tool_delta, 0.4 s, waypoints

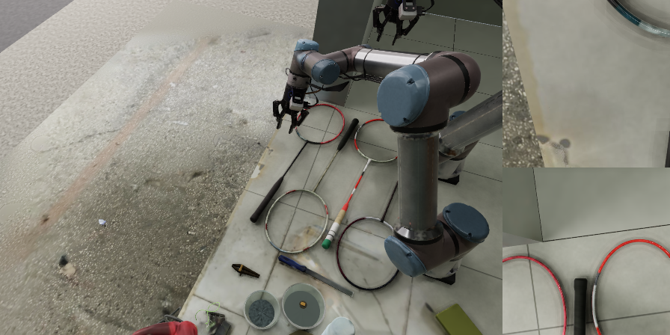R 453 604 1020, 0 100 0, 85 0 -52, 44. L 128 897 896, -19 93 -32, 85 0 -52, 45. Camera 1007, 0 79 62, 100 0 0

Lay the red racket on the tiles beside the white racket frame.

done
